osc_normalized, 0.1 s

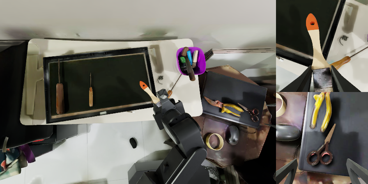R 524 -375 143, 21 46 -86, 96 -25 11, 86. L 612 165 234, 57 16 -81, 39 -91 10, 33. Camera 562 302 768, 18 -11 -98, -9 -99 10

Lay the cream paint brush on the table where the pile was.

[0.000, 0.000, 0.000, 0.000, 0.000, 0.000, -0.73, -0.040, -0.076, -0.010, 0.001, -0.002, -0.146, 0.47]
